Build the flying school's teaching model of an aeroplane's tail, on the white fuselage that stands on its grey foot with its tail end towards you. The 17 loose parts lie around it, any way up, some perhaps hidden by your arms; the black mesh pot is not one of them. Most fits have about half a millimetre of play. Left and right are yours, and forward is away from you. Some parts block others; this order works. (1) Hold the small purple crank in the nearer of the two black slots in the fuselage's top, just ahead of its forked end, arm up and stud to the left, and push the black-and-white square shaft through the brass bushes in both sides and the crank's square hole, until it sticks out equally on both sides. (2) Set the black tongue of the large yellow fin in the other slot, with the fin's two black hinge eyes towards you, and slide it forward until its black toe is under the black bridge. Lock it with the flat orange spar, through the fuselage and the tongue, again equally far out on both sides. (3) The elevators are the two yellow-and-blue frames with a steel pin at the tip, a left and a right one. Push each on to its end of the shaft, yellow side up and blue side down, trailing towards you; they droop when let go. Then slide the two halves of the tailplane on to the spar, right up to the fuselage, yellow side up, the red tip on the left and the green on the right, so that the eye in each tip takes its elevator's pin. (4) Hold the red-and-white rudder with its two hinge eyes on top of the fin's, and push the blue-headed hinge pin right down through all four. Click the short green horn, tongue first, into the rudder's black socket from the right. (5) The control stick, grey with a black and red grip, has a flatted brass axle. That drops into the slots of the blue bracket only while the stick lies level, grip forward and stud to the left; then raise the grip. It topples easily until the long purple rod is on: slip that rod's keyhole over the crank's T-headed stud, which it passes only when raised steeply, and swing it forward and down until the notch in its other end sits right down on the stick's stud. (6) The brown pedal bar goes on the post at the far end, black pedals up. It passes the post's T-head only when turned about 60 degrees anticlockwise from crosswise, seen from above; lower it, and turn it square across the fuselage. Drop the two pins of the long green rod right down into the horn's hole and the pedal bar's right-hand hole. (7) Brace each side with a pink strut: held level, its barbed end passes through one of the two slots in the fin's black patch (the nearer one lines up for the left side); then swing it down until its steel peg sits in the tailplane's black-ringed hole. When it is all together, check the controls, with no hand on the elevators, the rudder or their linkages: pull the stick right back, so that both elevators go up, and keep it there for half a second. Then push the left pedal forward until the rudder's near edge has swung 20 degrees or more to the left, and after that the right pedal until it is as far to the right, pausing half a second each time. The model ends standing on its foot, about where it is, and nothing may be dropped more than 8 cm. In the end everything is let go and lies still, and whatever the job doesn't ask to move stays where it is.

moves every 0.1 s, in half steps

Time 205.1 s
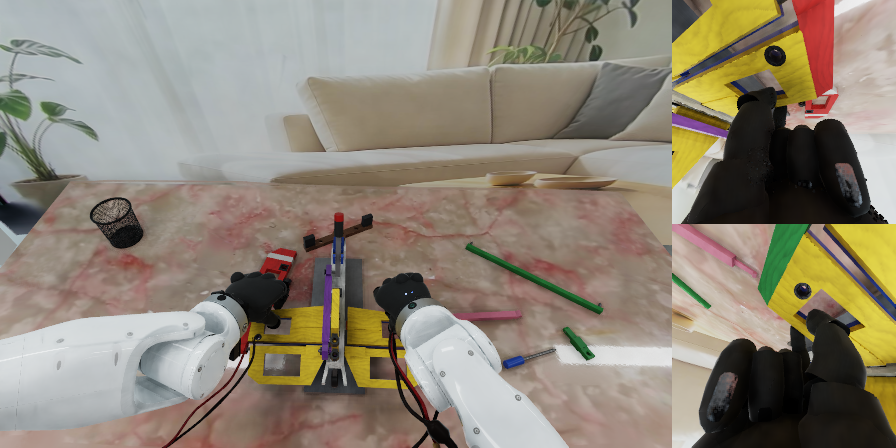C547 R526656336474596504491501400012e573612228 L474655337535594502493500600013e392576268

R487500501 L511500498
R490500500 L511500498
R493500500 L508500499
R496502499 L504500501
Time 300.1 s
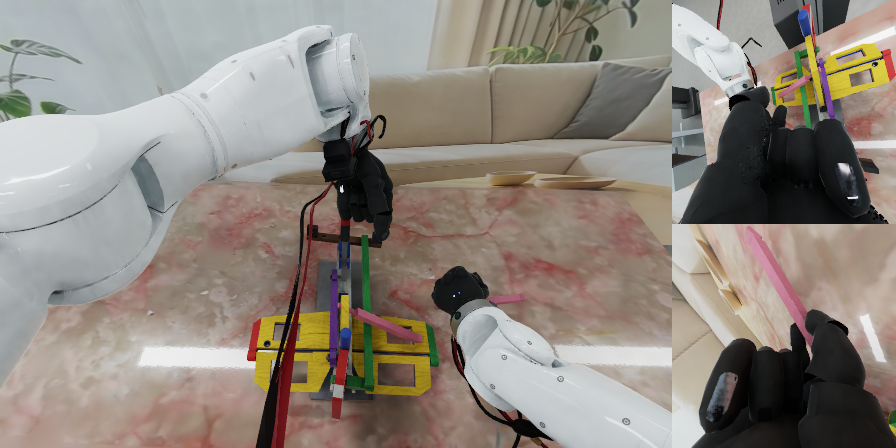C547 R561656344523595522515519403010e603590242 L517603339522545413497589545024e451548297

R469436471541472514492 L506482475520552497500
R467440470540470513492 L506482475518552498500
R466440469540470513492 L503482475520552499500
R462446464538468512492 L506484475521552498500
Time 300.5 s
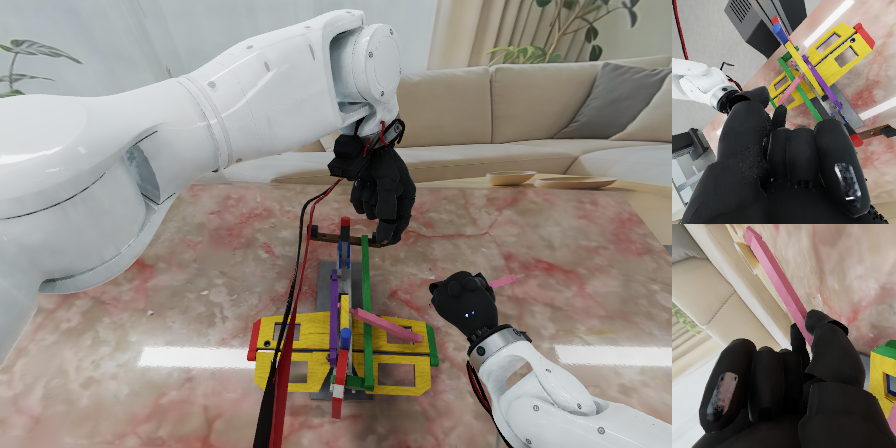C547 R554642339504584554531550419010e609584235 L517600334490557418518582555024e450544297

R462450461537466509492 L504484476520552497500
R457456457537464506492 L502482477520552497500
R455462453534462504492 L502482477521552498500
R449468447530460502492 L503482475521552498500
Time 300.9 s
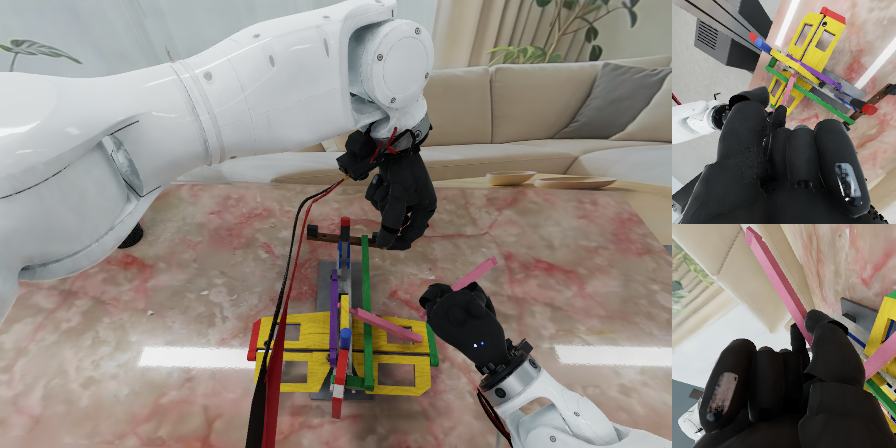C547 R543630331482566573546571447010e611582231 L518597329464568437541573555024e448541297

R444470444530458499492 L504482473520552497500
R436476438525456493492e499502487 L503482475520552497500
R433478436522456489492e501500488 L503482475520552497500
R432470437519454487492 L503482475521552495500e482472497
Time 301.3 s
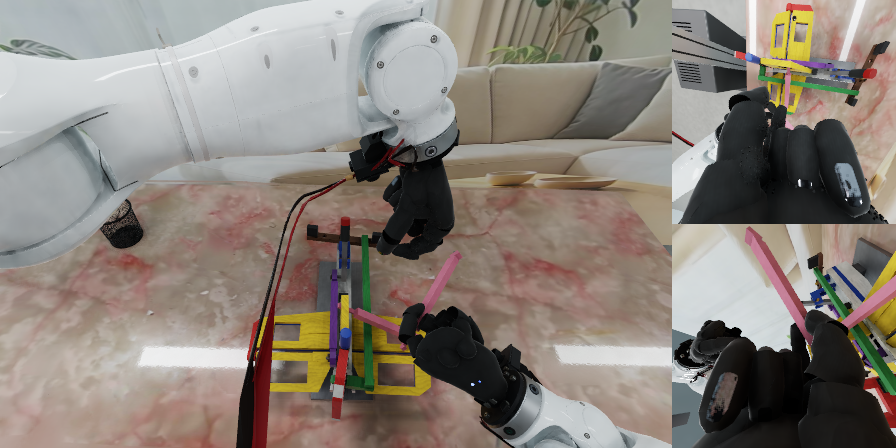C547 R530624318461554574563575479010e612581230 L519594324447577464562564545024e445537297

R431464439517454483492 L503482475521552495500e481474496
R435450450518454481492 L500482476521552498500
R436440455519454479492 L504482473521552498500
R446426472522456479492 L504488483513530499500
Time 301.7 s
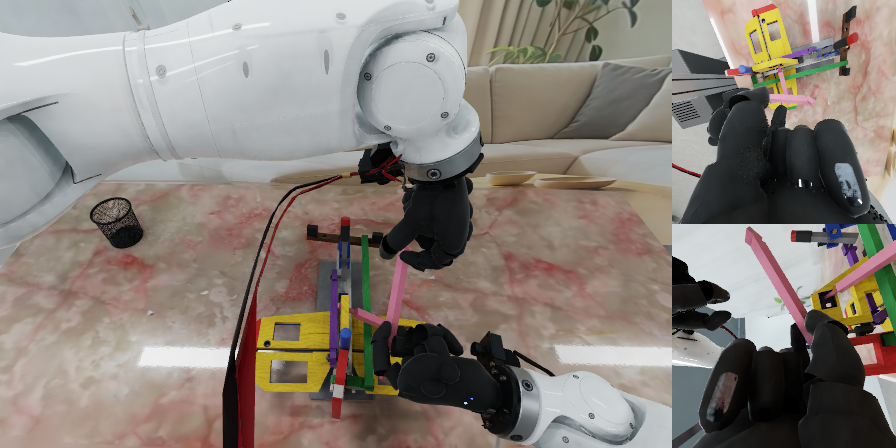C547 R516615308445553565575565511010e614576233 L519591320441581496577557529024e441533296

R452414481527456480492 L500494493503508500500
R475442494518476488492
R493476503507494497492
hold
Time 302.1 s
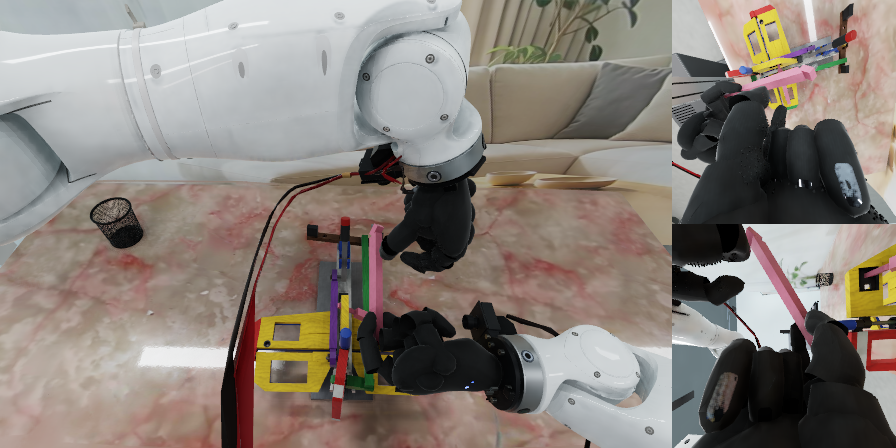C547 R512606306440551561577557528010e615573236 L519590320441581497577557528024e441533296

hold
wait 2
L491516499498498499500
L483528500
L483530500
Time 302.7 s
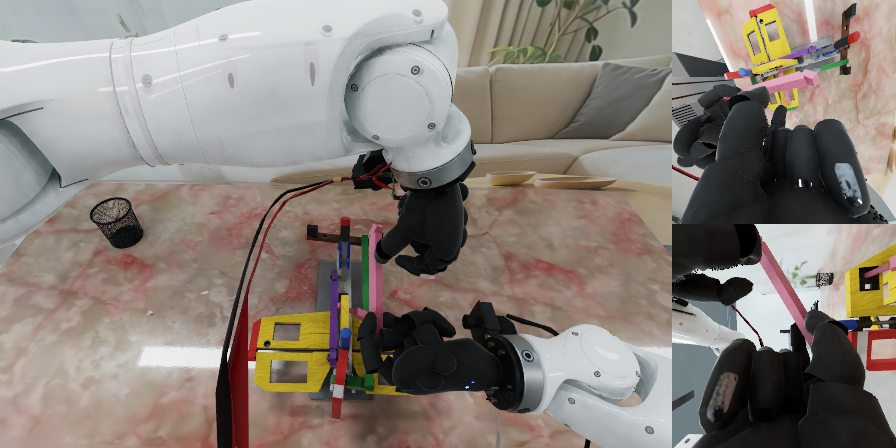C547 R512606306439551561577557528010e615573236 L517593320442581497578556528024e439534296

L485526497497498500496
L488522496
L487520498
L490518498
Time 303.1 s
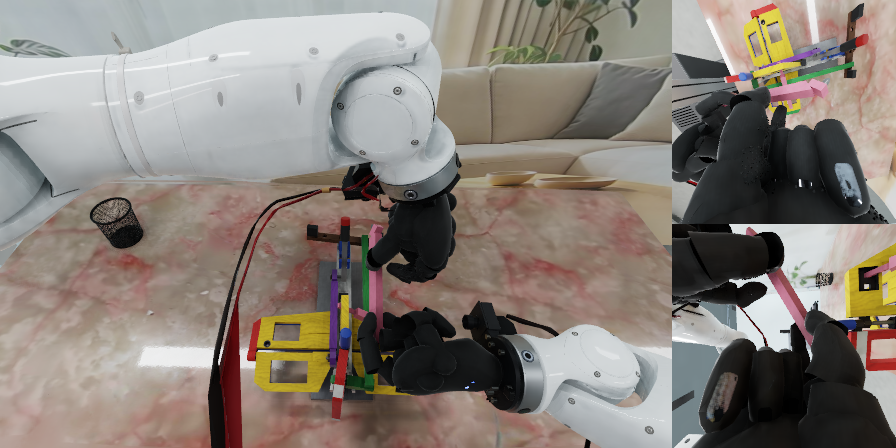C547 R512606306439551561577557528010e615573236 L515596319442581496577557528023e436536296

L491518499
L491516499
L493512500
L497510498500498500492
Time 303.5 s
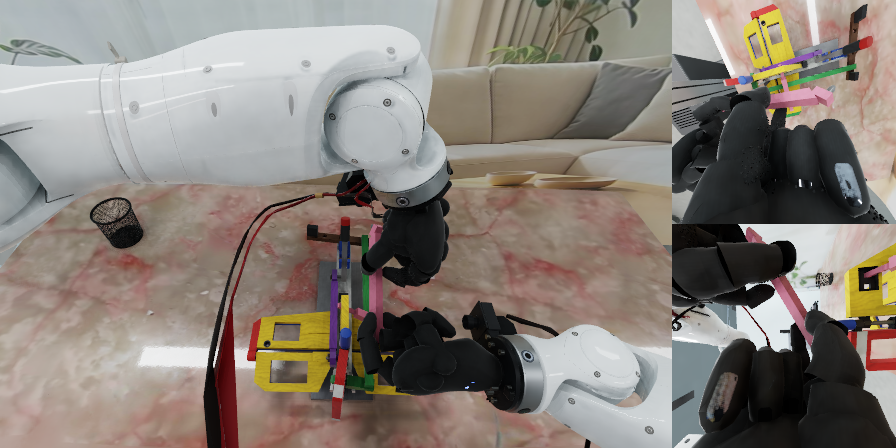C547 R512606306439551561577557528010e615573236 L514598319442581496577557528020e435537296

L499508494500498500492
L499508492500500500492
L500508493500500500495
L499506494497500500491
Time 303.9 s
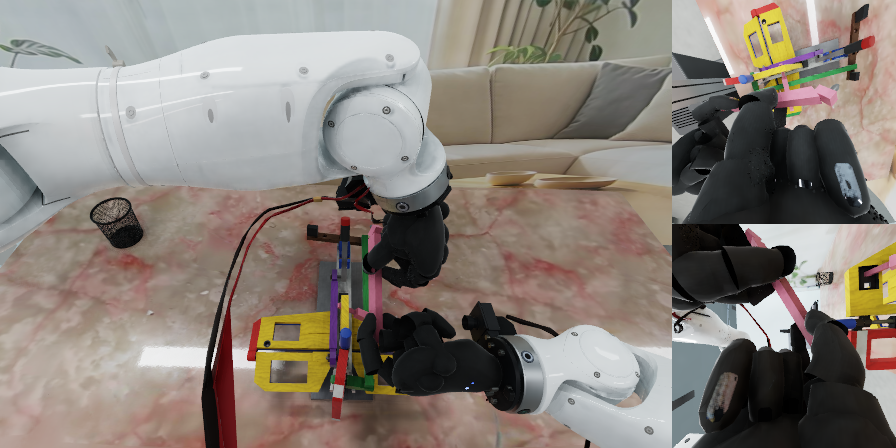C547 R512606306439551561577557529010e615573236 L514599318442582496577556529012e434537296

L499506494497500500492
L500506497499500502492
L500506497
L500506497
L500506497
L500504497
L500504497
L500504497
L500504497
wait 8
R500498503502500501514
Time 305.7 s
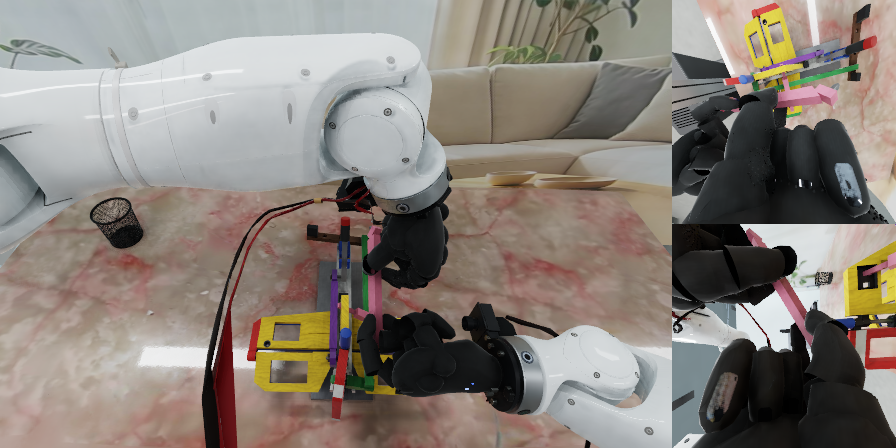C547 R512606306439551561577557528010e615573236 L513599318442581495577557529012e435537296

R500496503
R500496503500500500506
R497504493 L500496503
R499502494498498499510 L500494503
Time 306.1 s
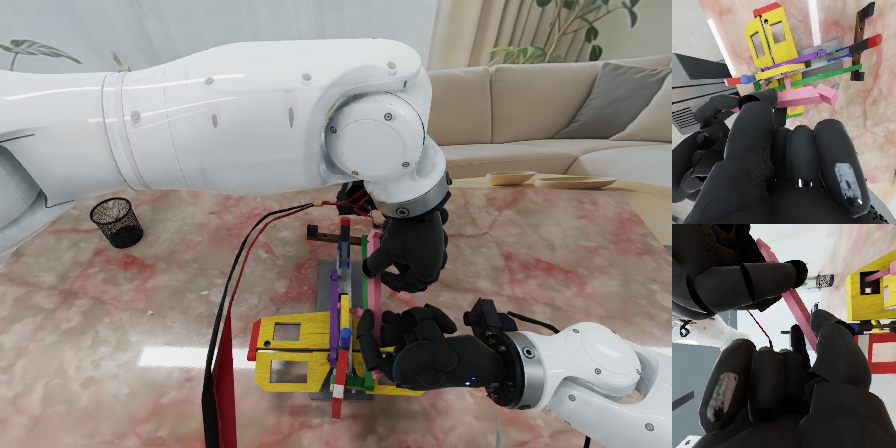C547 R512605307440550562577557528019e615573236 L513600318442581495577557528012e435538297

R498500496500498500510 L500496503
R512488484500498500505 L500496503
R525478471
R531474463
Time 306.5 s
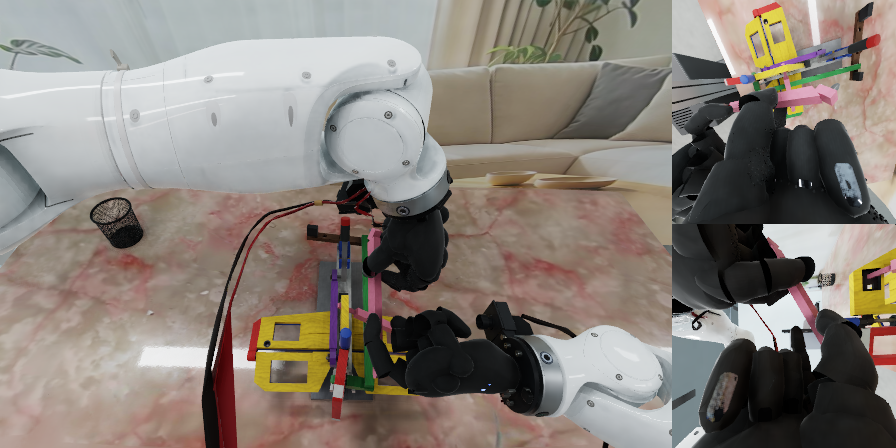C547 R516602304439550562577558529025e617568234 L513600318442581495577557528012e435538296

R532474461
R518486474
R504498488
R498502496
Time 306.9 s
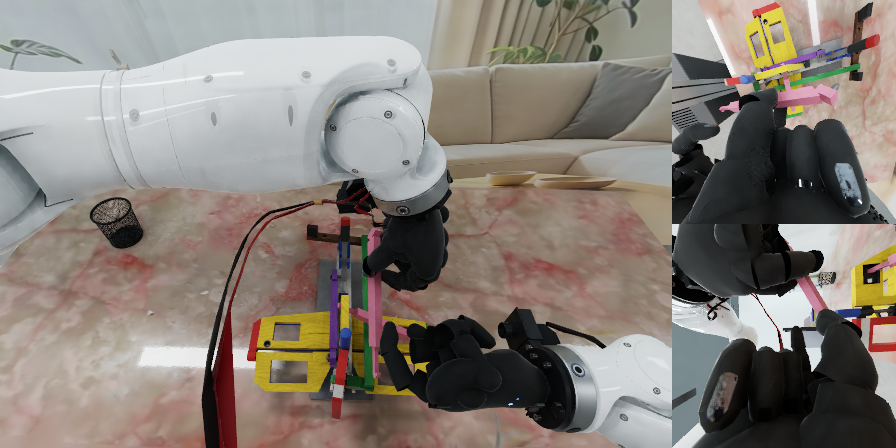C547 R519599300439550562577557529025e620561232 L513599318442581495577557529012e432538296

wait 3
L457490502496482485492
L414482503492462470492
L394492508493454465492
L400504503495458465492
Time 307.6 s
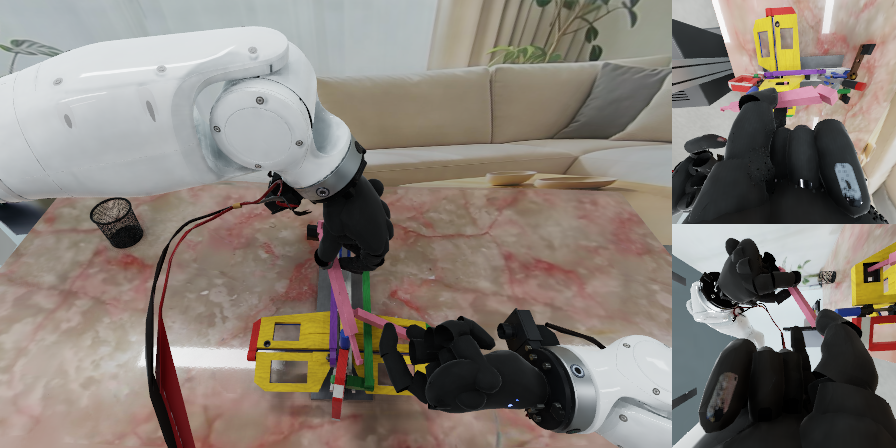C547 R519599300439550561577557529025e619561233 L498597320463591480578542547011e410541289

R488500538486514495500 L401522506497458466492
R475502578471526492500 L400532510500456466492
R466494593472530490500 L401548511500456466492e393558395
R468498595476530486500 L404556511503458465492e411554391
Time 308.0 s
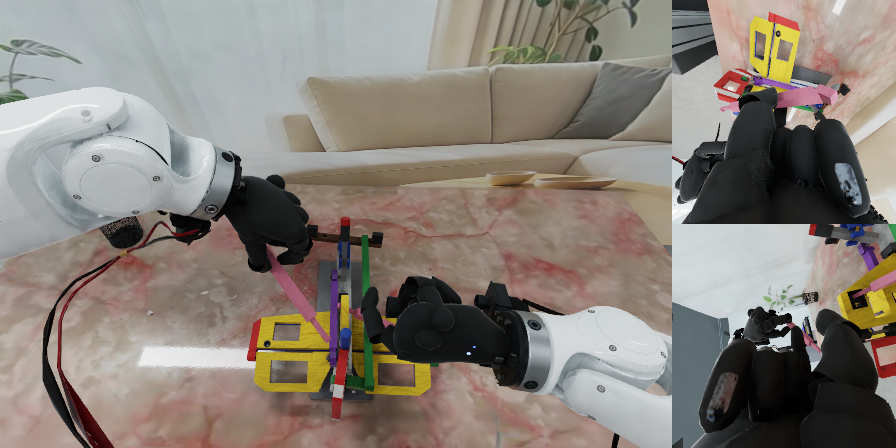C547 R515603315456567560584554502025e617568236 L478603324495597476568521571011e387549271

R470502594478528482505 L420566510500456466492
R470504594482526480505 L431570510499456467492
R474506599483524476500 L453576508497456469492
R473508598484520474500 L468582504497454469492
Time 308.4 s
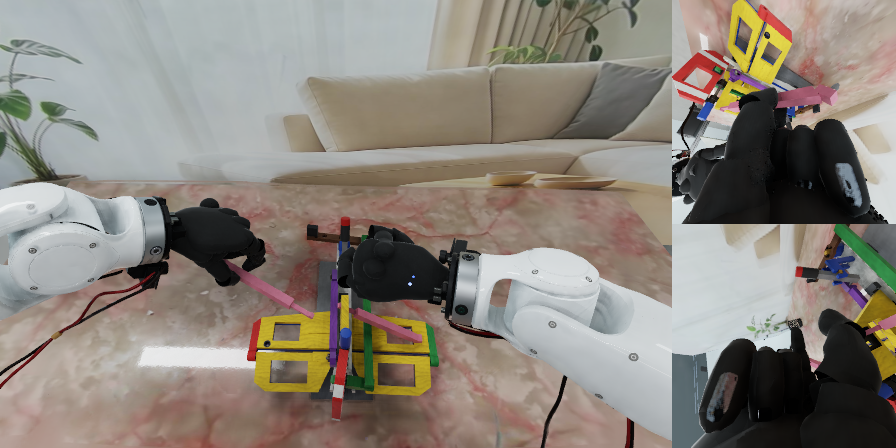C547 R510606334480582554591536478029e608579249 L466615329527595482544505590011e377556255

R471506600485516470500 L498582496498458474492
R471508600485512465500 L516584492497462480492
R472502602485508462500 L541558483496480488492
R474502604483506459500 L551538477496496495492
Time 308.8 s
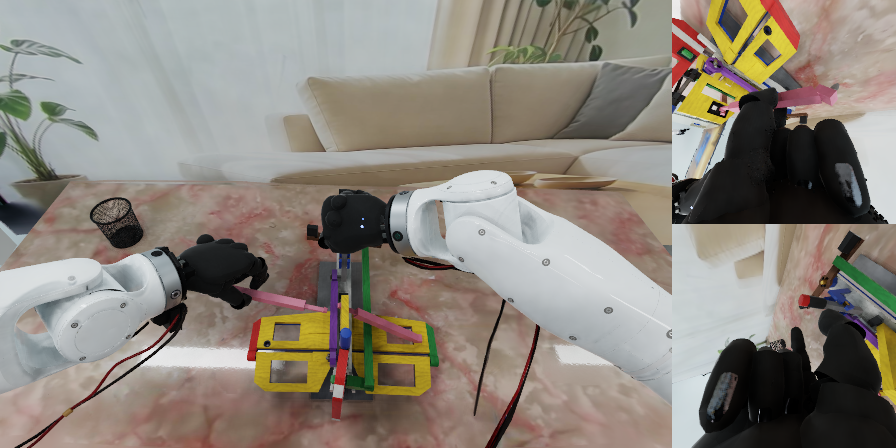C547 R505610354508590542595507468029e594583267 L469627329541591490524500597011e378561254

R483494566493504475500 L535516485
R492488526500502493500 L514508490
L503504495
L503504495
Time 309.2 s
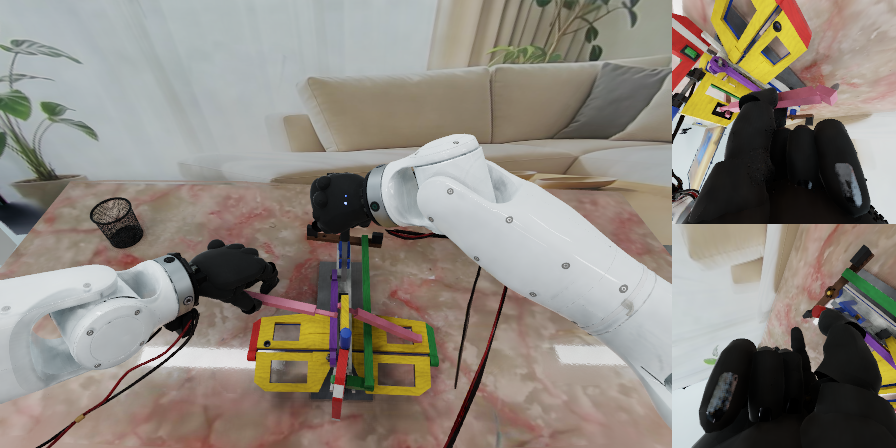C547 R503609359515590541594500467029e587582275 L472628328541590489524500597011e379562255

L503504495
L503504495
L502502497
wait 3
L506498499497500500492
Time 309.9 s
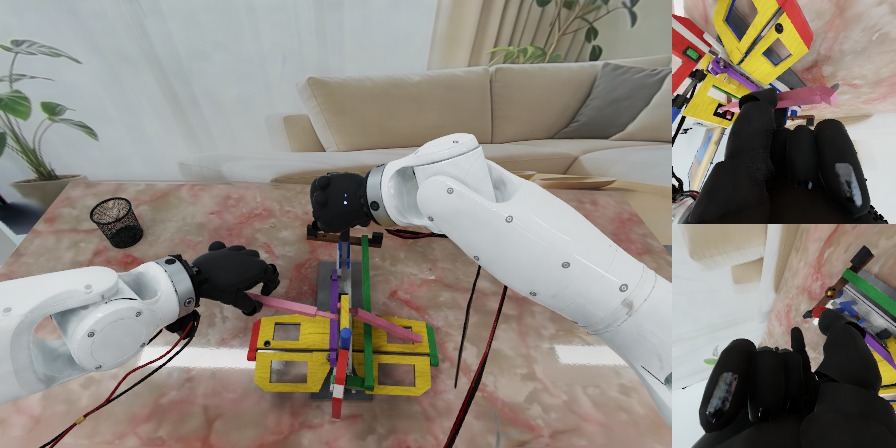C547 R503609359515590541594500467029e587581275 L472629327541590488524501597011e379562255

L510496500496500502492
L512494501
L510494502
L505496503
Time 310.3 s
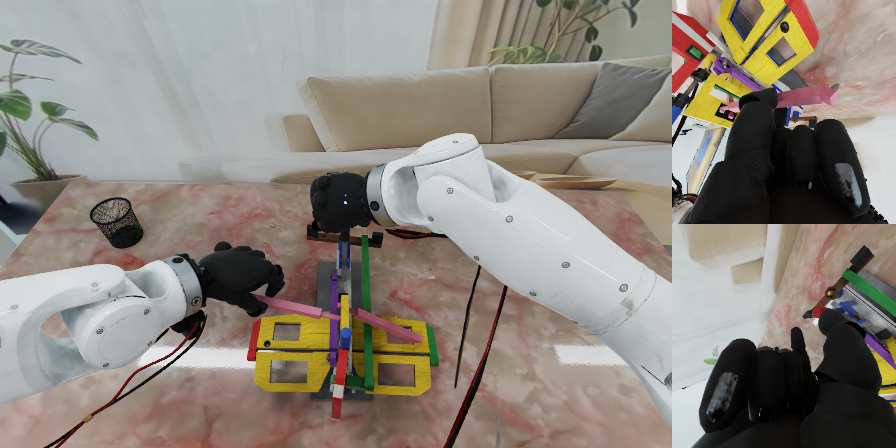C547 R503609359515590541594500467029e587581275 L474629327541590487524503597011e380563257

L502498504
L501498506
L500498507
L499498504500498500492
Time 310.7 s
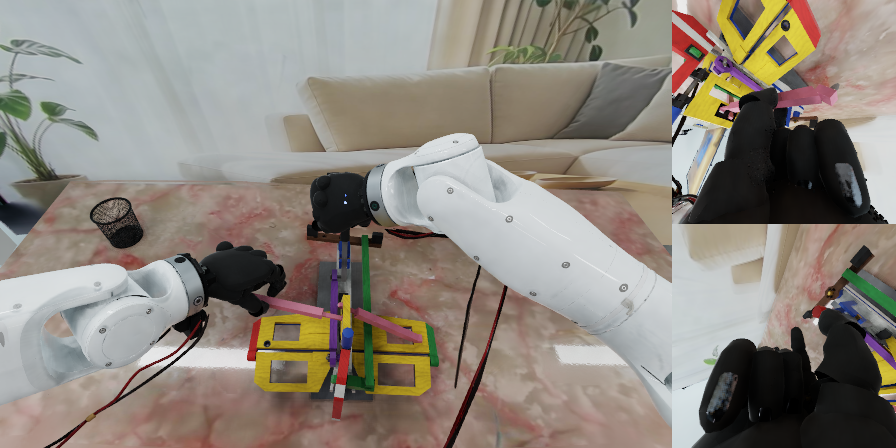C547 R503609359515590541594500467029e587581275 L474629327541590487524503597011e380563257

L499496502500496500492
L500496500
L500498497500496500492
L500498497
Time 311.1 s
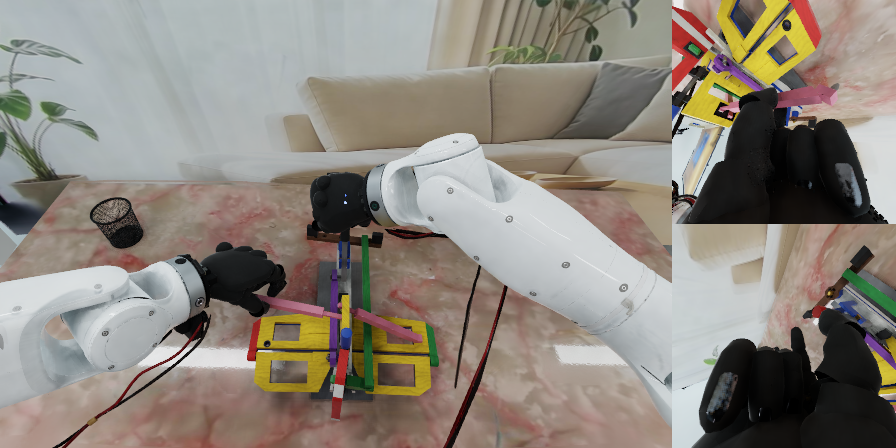C547 R503609359515590541594500467029e587581275 L475629327541591488522503597011e380563257

L500498497500496500492
L498500496500494500492
L498500496
hold
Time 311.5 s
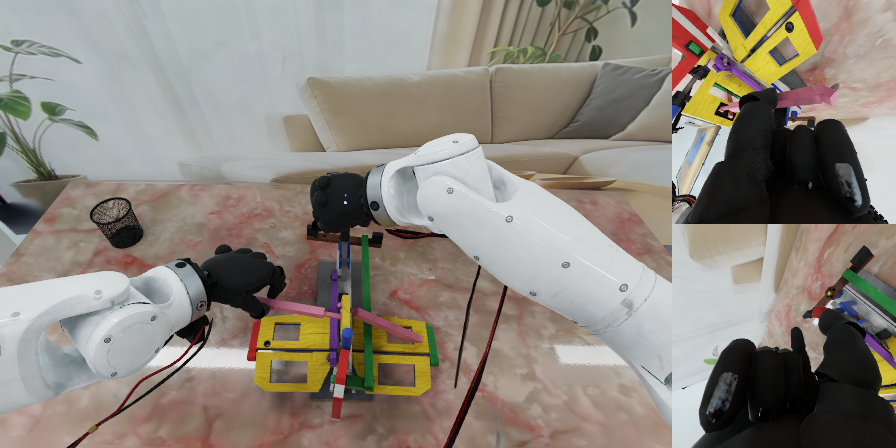C547 R503609359515590541594500467029e587581275 L475629326541591489519503598011e380563257

hold
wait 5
L500500497500496500492
L501500496
L502500494500494500492
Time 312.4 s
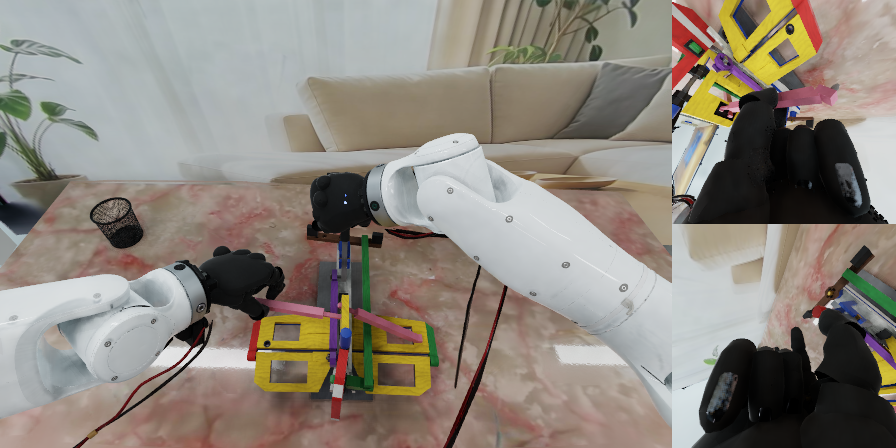C547 R503609359515590541594500467029e587581275 L475629325541591490517503599011e379563256

L500500493500494500492
L501500491500494500492
L501502491498494499492
L501502491498494499492
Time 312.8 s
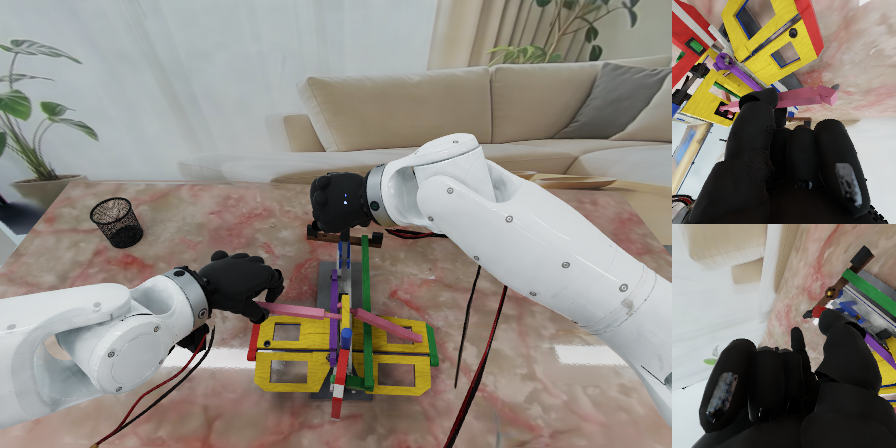C547 R503609359515590541594500467029e587581275 L475629324542590492512503599011e379564256

L501502491500494500492
L503500492500494500492
L504500491500494500492
L506500492500494500492
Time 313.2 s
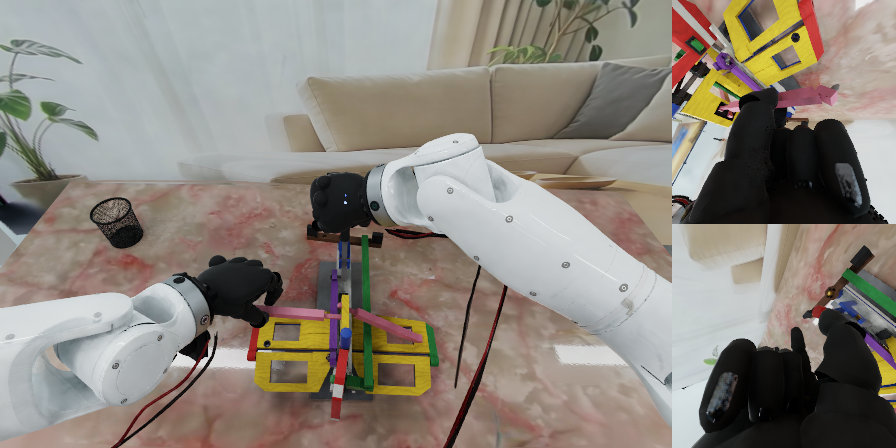C547 R503609359515590541594500467029e587581275 L475629323542590494507503600011e379565255

L509500491500494500492
L511500491500496500492
L511500491500496500492
L507500493
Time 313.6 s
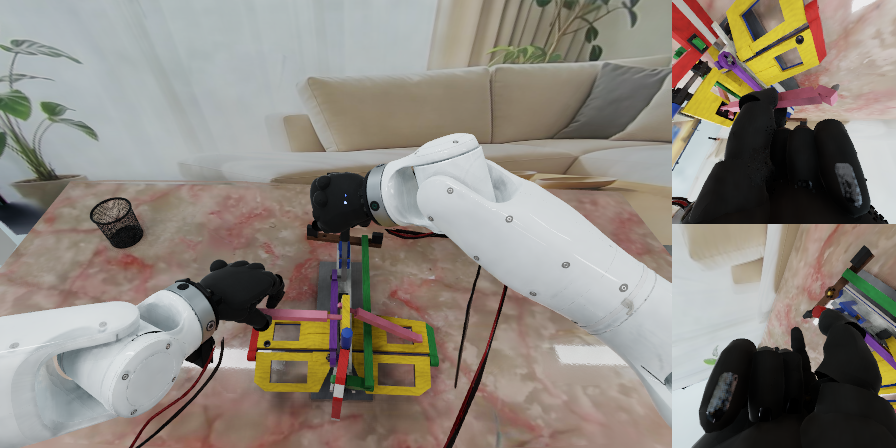C547 R503609359515590541594500467029e587581275 L476629322542591496503503600011e380565256

L505502496
L504502498
hold
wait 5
L507500500498500499492
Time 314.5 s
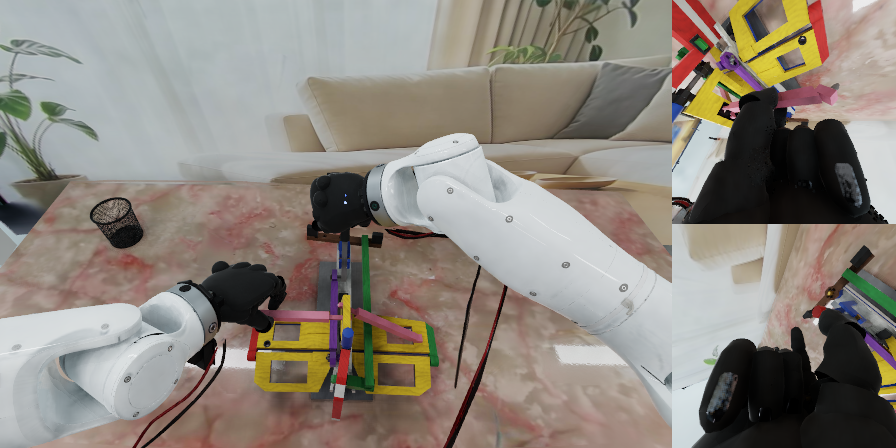C547 R503609359515590541594500467029e587581275 L477629321542590496504503600011e380566256

L514498500
L512510501499498484492
L506522502498498472492
L496534502497498469492
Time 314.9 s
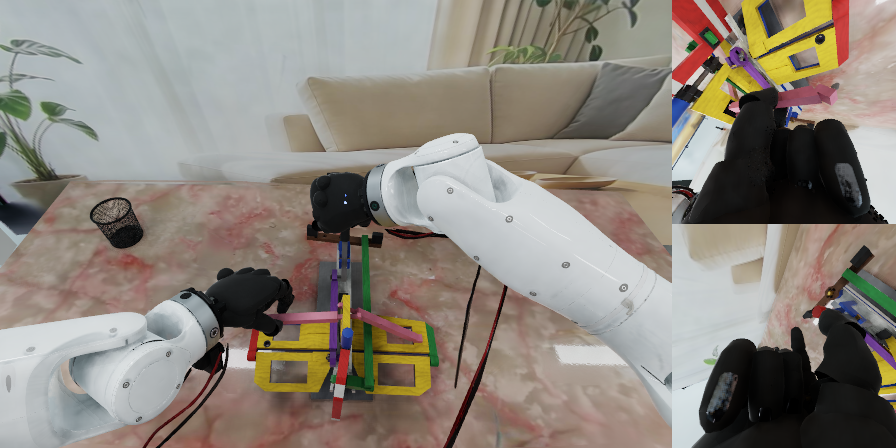C547 R503609359515590541594500467029e587581275 L480631321555583494504504600011e381569255

L495534504499498470492
L498534503499498470492
L500532503498498472492
L499520502499498484492
